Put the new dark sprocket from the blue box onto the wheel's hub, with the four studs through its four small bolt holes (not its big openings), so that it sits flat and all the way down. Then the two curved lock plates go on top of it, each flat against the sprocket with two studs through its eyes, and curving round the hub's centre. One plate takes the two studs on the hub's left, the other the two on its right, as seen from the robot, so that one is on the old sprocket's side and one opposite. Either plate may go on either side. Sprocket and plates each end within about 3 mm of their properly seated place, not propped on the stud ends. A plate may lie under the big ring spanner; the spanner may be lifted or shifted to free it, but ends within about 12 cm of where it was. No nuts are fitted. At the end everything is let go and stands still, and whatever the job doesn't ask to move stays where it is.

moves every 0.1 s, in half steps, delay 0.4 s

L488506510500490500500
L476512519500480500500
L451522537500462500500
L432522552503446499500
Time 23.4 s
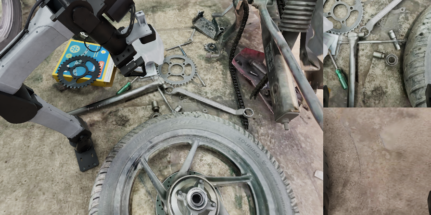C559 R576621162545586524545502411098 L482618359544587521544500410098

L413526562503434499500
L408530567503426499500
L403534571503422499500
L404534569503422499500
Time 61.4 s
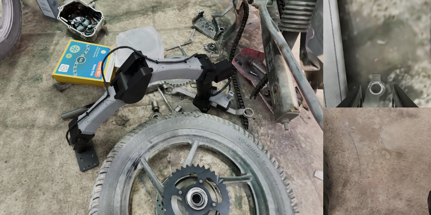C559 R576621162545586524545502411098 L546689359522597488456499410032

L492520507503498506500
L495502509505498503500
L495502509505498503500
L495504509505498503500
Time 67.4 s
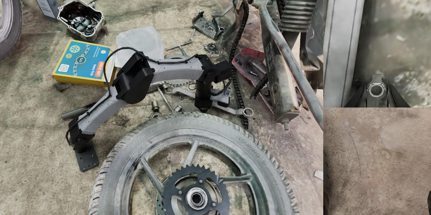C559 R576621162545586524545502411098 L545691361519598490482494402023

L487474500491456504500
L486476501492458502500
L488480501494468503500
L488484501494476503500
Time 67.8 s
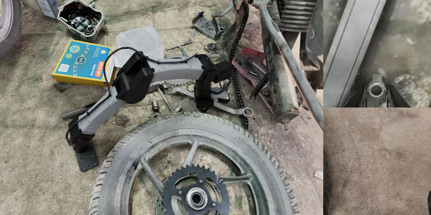C559 R576621162545586524545502411098 L545691361518598490507488401023

L488484501497484501500
L493484501498490499500
L491484500
L491484500
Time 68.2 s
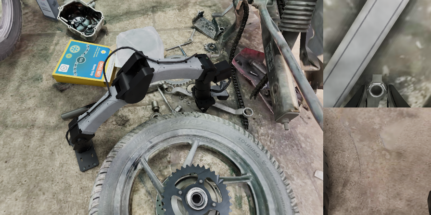C559 R576621162545586524545502411098 L544690361516598489525485404023

L491484500
L491484500
L491484500
L491484500
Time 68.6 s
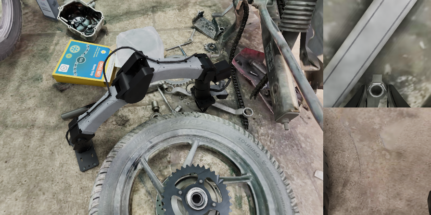C559 R576621162545586524545502411098 L544690361516598489530485406023

L491484500
L491484500
L491484500
L491484500
L496484498
L502486496
L505484496
L505486496
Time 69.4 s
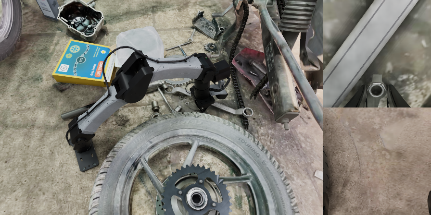C559 R576621162545586524545502411098 L543690361515598489531485406023

L506464497502502492500
L506444497504502488500
L512410499506502480500
L518378500508502472500
L522380498509502471500
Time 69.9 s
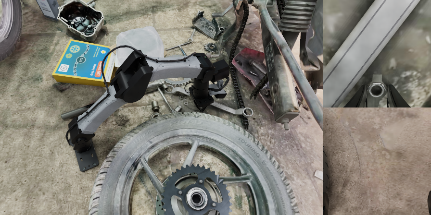C559 R576621162545586524545502411098 L542690362515598489532485406023

L518398496506502476500
L512448490500504487500
L510484490498504495500
L511496488497504496500
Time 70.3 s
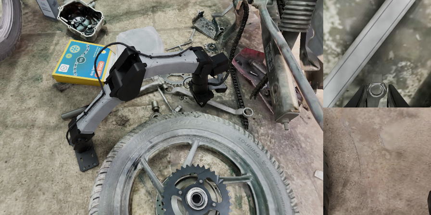C559 R576621162545586524545502411098 L542681364521598493532487406023

L512502486497504496500
L512508486496504498500
L512512486496504500500
L514512487496504498500
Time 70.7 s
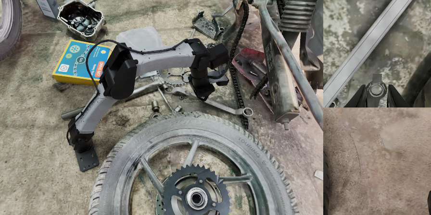C559 R576621162545586524545502411098 L542674364525597496532487406023

L515510485495504497500
L512510486495504497500
L512510486495504497500
L514510487496504498500
L516508488496504498500
L516508488496504498500
L516506486495504497500
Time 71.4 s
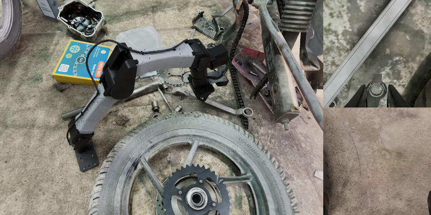C559 R576621162545586524545502411098 L541674364525597496532488406023

L516506486495504497500
L516506486495504497500
L516506488496504498500
L516506488496504498500
L516506488497504496500
L517502489497504496500
L516502488497504496500
L498494492497508496500
L479486498499512497500
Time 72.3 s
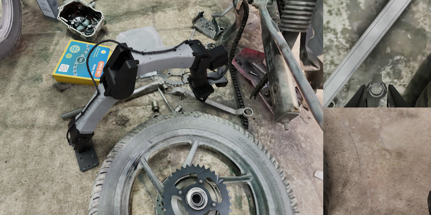C559 R576621162545586524545502411098 L541675364524597495532488406023

L438468506499520497500
L411436514502528492500
L390412514507538488500
L381412507508546486500
L374444481508556489500
L371474461507564490500
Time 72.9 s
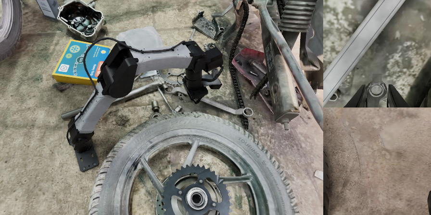C559 R576621162545586524545502411098 L533678365518598493530488406023

L374500440508570493500
L383510435510574490500
L389522432511574488500
L393530437511572488500
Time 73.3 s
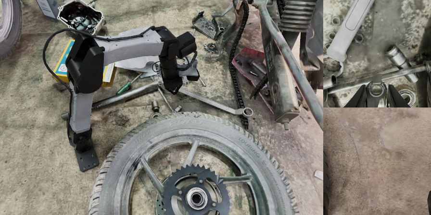C559 R576621162545586524545502411098 L509668368518598493515490402023

L434554454508556489500
L469574472504540488500
L495576484499526493500
L500568484496516495500
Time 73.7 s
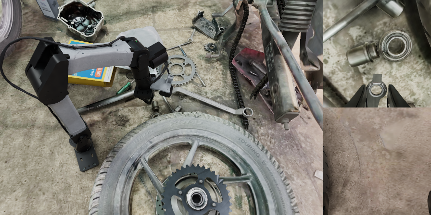C559 R576621162545586524545502411098 L485672358515598492484494401023

L508550486496512495500
L506538485495510497500
L508520486495508497500
L508510489496508495500
